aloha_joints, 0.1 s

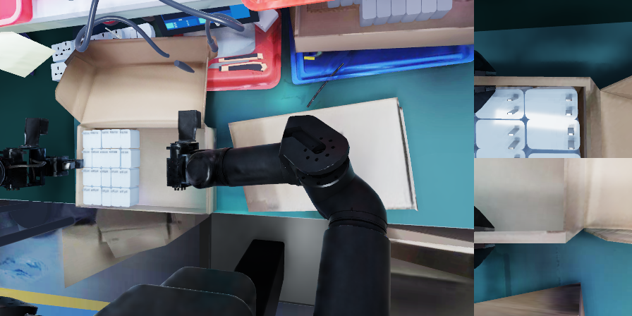R joints -53 -6 106 -87 -142 -2 -72, 248 91 50, -1 -1 -100, 1 -100 1, 10. L joints 21 67 3 -95 75 74 7, 232 509 79, -1 -1 -100, -3 -100 1, 10. Camera 300 -197 902, -5 24 -97, 0 -97 -24
[0.359, 1.173, 0.058, -1.667, 1.303, 1.299, 0.129, 0.09, -0.929, -0.112, 1.854, -1.523, -2.473, -0.027, -1.262, 0.09]

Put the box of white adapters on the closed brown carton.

[0.444, 1.201, 0.180, -1.720, 1.364, 1.329, 0.159, 0.00, -0.950, -0.133, 1.830, -1.596, -2.476, -0.054, -1.303, 0.00]
